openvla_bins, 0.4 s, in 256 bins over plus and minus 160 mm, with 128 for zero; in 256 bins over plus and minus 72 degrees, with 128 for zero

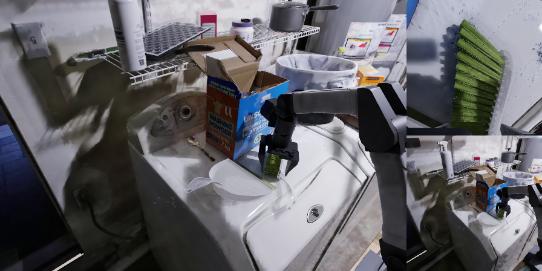R 240 121 776, -1 78 62, 96 18 -21, 74. Camera 564, 1 -82 -57

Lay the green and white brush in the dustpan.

129 128 128 128 128 128 255
